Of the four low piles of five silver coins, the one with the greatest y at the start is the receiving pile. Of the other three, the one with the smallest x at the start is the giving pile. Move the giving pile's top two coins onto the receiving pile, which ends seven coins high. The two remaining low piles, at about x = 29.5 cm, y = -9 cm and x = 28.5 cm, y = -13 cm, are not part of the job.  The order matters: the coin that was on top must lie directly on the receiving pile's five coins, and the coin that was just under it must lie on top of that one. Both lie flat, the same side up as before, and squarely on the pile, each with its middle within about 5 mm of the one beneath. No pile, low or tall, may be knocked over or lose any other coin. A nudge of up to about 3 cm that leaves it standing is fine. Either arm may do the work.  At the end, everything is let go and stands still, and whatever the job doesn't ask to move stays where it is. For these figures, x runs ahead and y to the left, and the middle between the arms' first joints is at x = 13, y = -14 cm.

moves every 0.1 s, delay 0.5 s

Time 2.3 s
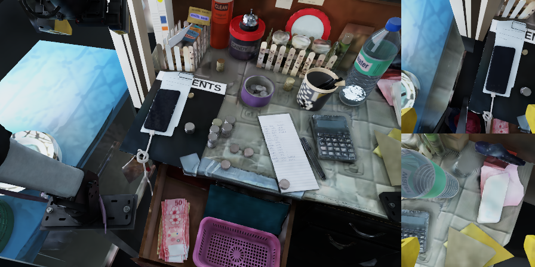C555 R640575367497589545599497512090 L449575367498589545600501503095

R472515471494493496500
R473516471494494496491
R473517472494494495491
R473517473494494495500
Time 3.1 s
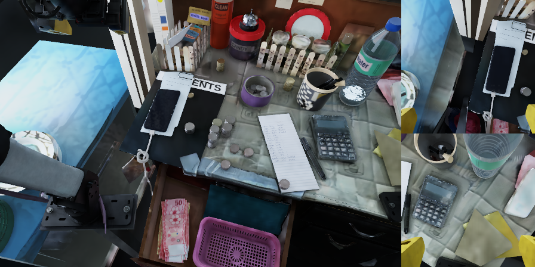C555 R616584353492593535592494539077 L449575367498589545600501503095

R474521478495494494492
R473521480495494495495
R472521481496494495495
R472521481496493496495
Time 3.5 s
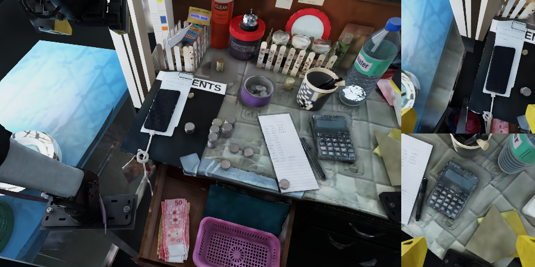C555 R605588345490595530586493551077 L449575367498589545600501503095

R472521481497493496500
R472522481497492496500
R471524480496492496500
R471524481496492496500
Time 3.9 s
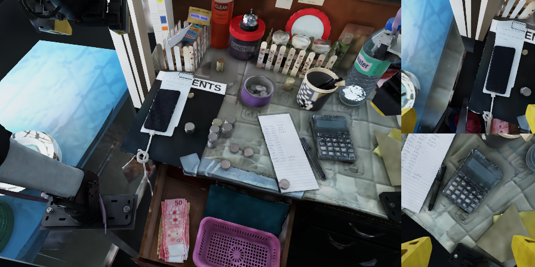C555 R595595338492597523579492561066 L449575367498589545600501503095

R471526480495491496492
R471527479494491496492
R473528479494490496495
R474530479494490496495
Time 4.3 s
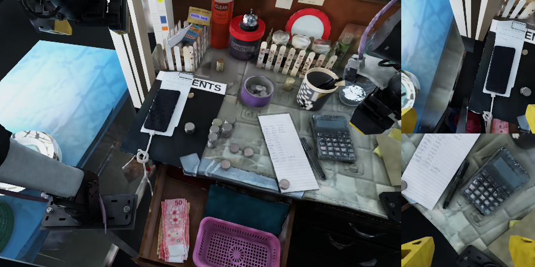C555 R584602332493598519571492570064 L449575367498589545600501503095

R475531479494489496495
R475532479494489496500
R476534480494487496500
R479534481494487496500
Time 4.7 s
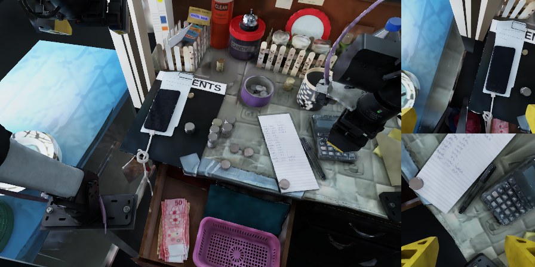C555 R574610326494599514563492577056 L449575367498589545600501503095

R482532483494487496500
R489523487496490497500
R493520489496491497493
R496518490496492497493
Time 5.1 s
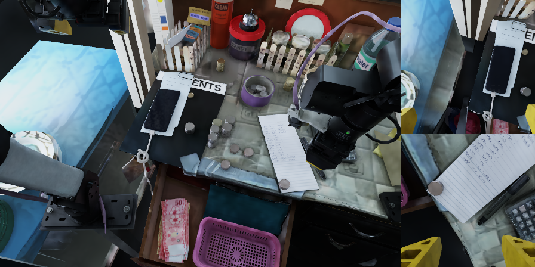C555 R565619321496600509554494584052 L449575367498589545600501503095

R497519491496492496500
R499520491496492495500
R501517491497493495500
R503512492497495496500
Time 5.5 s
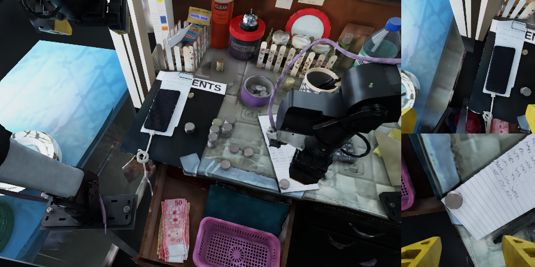C555 R559627318497600506546496589048 L449575367498589545600501503095

R504510493497495496500
R505511493497495496500
R505513493497495495500
R505515493497495495500
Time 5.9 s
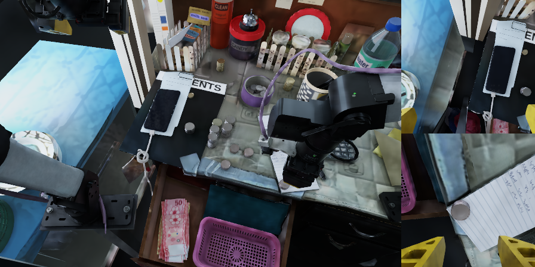C555 R556632317497600504540498591045 L449575367498589545600501503095

R506513493497496495500
R507509493497497495500
R507506493498497495500
R507505494498497495500
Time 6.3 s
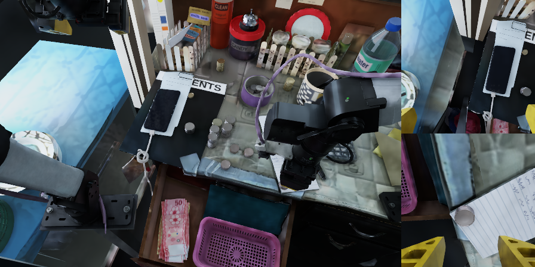C555 R555633316497600503538499593045 L449575367498589545600501503095

R507505494498498496500
R507504495498498496500
R507503495498498496500
R507503496499499496500
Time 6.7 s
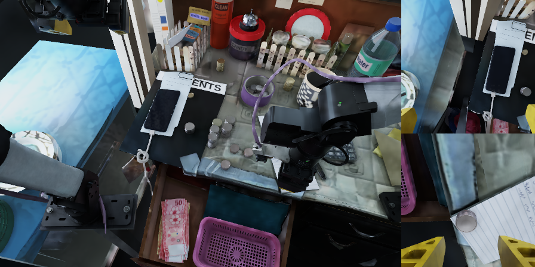C555 R555635316498600502536499593045 L449575367498589545600501503095

R506502498499499497500
R504501499
R502500500
hold
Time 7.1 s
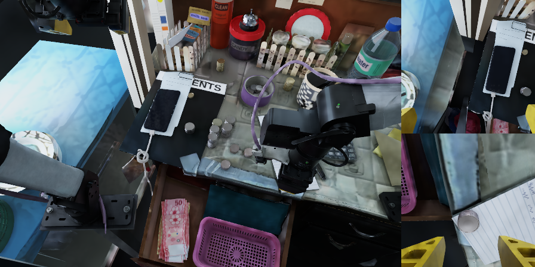C555 R555636315499600501535499594045 L449575367498589545600501503095

hold
hold
hold
R500504501500501500479
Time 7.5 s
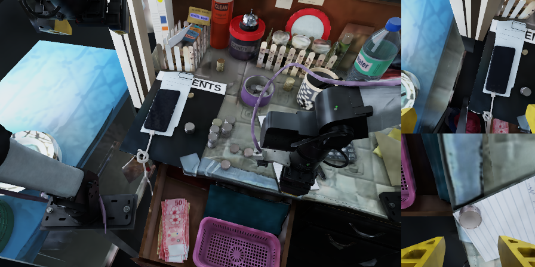C555 R556637314501600500534500594045 L449575367498589545600501503095

R499507501500501500479
R498510501500501500477
R495512501500501501487
R494509501501501502493
R494508501
R493508501501501503500
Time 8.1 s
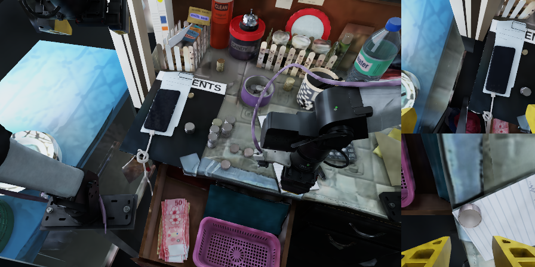C555 R557637314502600500534499594024 L449575367498589545600501503095

R493509501
R494509501
R494508501
R494506501
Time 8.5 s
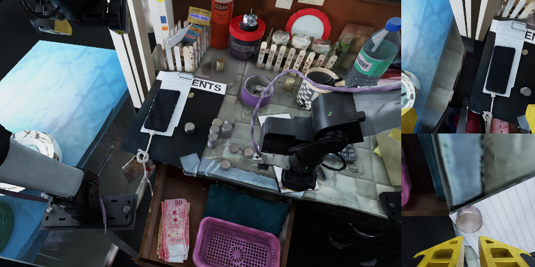C555 R557640314504600500534499594012 L449575367498589545600501503095

R494505501
R494503501
R494503501
R494502501
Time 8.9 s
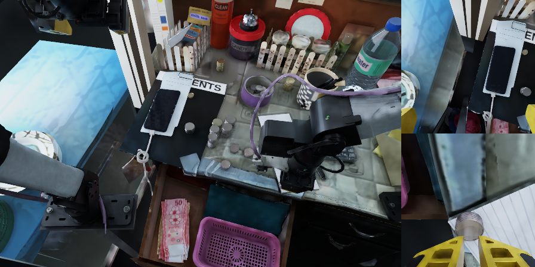C555 R557643314503600500534499594012 L449575367498589545600501503095

R494502501
R495502501
R496502501
R497502501
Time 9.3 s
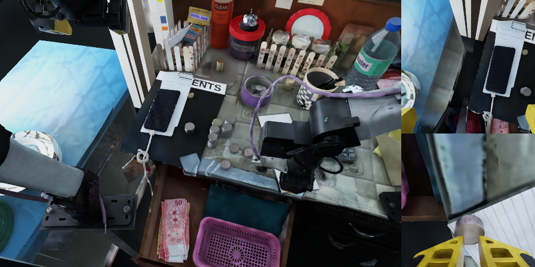C555 R557643314503600500534499594012 L449575367498589545600501503095

R497502500
R498502500
R498501500
R497497500
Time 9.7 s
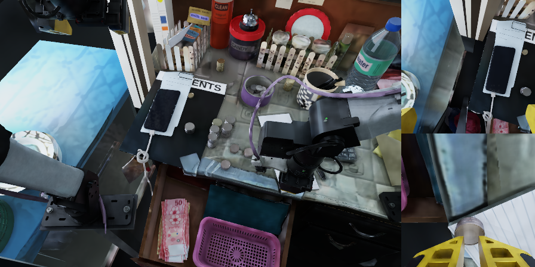C555 R557643314502600500534499594012 L449575367498589545600501503095

R496492500
R496488500
R497485500
R500484500
R503485499
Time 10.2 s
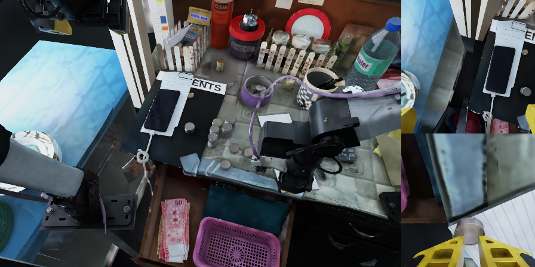C555 R557643314502600500534499594012 L449575367498589545600501503095

R504486499499500499516
R503486499500500500516
R503486500500499500509
R502486500
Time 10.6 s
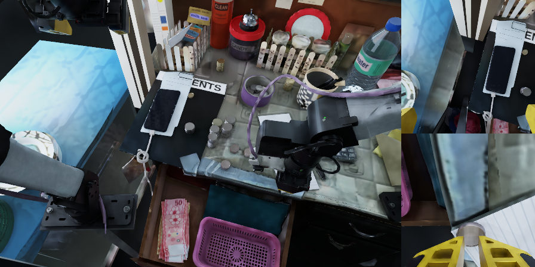C555 R555643314501600500534500594012 L449575367498589545600501503095

R502486500
R501487500
R500490500500500501516
R500494500500500502516
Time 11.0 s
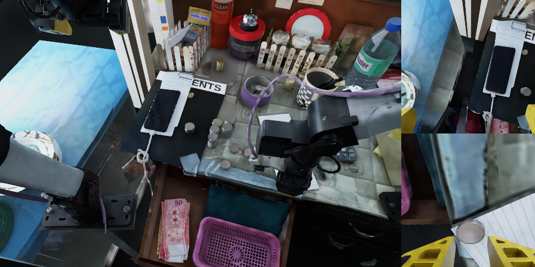C555 R555643314502600500534499594027 L449575367498589545600501503095

R500501500500500501508
R500507500
R501509500
R501511500
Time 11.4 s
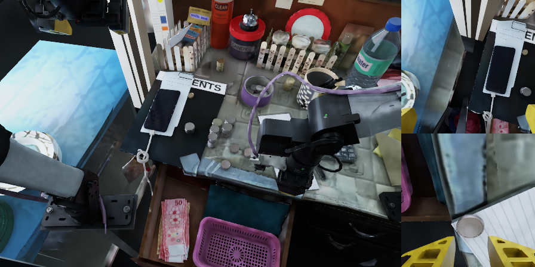C555 R556640314502600500534499594035 L449575367498589545600501503095

R501514500
R501515500
R502515500
R501514500
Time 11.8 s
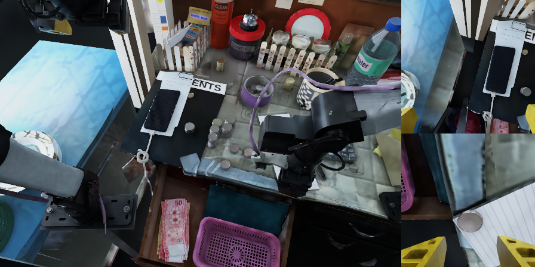C555 R556639314501600500534499594043 L449575367498589545600501503095

R502514500
R502513500
R503514500
R503514500
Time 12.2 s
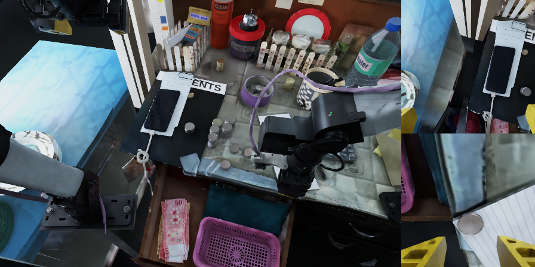C555 R555640314500600500534500594043 L449575367498589545600501503095

R503513500
R503511500
R502509500
R501506500
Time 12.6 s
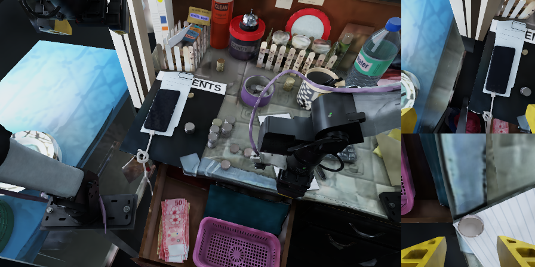C555 R555640314500600500534500594043 L449575367498589545600501503095

R500502501
hold
hold
hold
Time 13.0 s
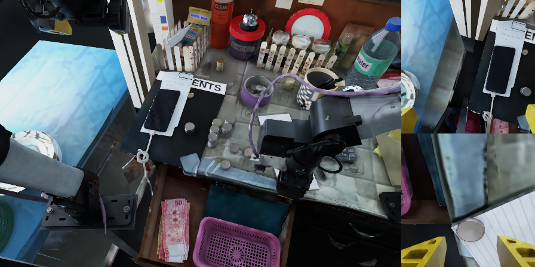C555 R556643314501600500534500594043 L449575367498589545600501503095

R498499501
R496500501
R496499501
R495498501
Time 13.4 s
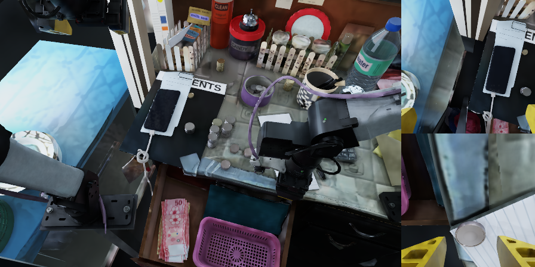C555 R556644314501600500534499594043 L449575367498589545600501503095

R495496501
R495495501
R495495501
R495495501
R496496501
hold
